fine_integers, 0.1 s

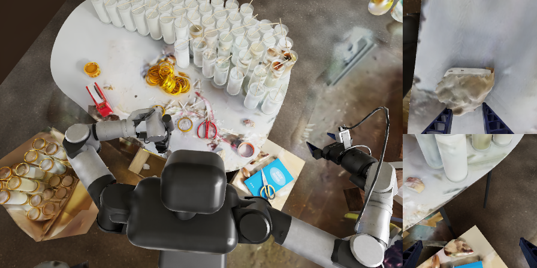R 331 -527 191, 71 37 -60, 45 -89 -2, 103. L 304 136 18, 0 0 -100, 100 -7 0, 33. Camera -7 -45 1110, 33 2 -94, 7 -100 1
33089,-52700,19091,-25551,-5986,-12743,10340,30448,13643,1833,22979,21406,2,3274

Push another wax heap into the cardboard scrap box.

33089,-52700,19091,-25551,-5986,-12743,10340,30747,18101,1811,22590,21817,-1,3115
